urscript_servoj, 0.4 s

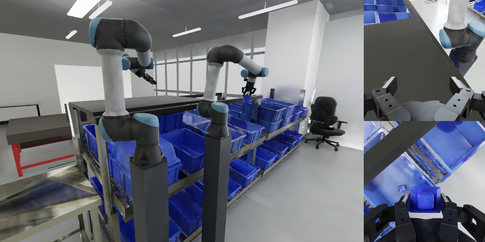R joints -279 -78 96 -117 -71 -55, 119 -922 549, 30 -19 -93, -66 -75 -6, 46. L joints -213 -88 101 -117 -138 70, 421 -35 678, -27 -72 -64, -94 35 1, 85. Camera -719 729 702, 72 -66 -23, -68 -74 0
servoj([-4.8663, -1.3579, 1.6780, -2.0416, -1.2415, -0.9664]) # right
rq_move(118) # right
servoj([-3.7193, -1.5376, 1.7590, -2.0485, -2.4148, 1.2277]) # left
rq_move(1) # left

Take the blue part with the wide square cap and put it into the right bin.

servoj([-4.8392, -1.0788, 1.5229, -2.2520, -1.2383, -0.6685]) # right
rq_move(238) # right
rq_move(0) # left
